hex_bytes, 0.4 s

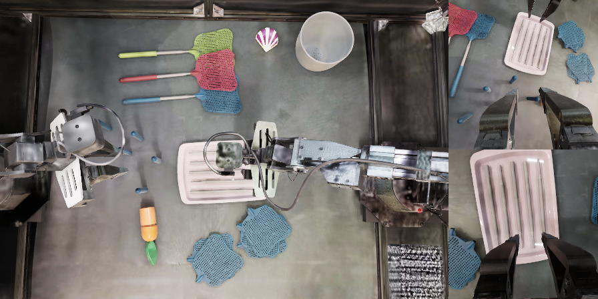R 77 773 47, -33 94 0, 5 2 100, 28. L -167 638 38, 65 76 1, 31 -25 -92, 28. Camera 854, 4 99 10, 100 -4 0

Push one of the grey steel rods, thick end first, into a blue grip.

7E978487E80380778B95780D7AE8B78B552F5ED947
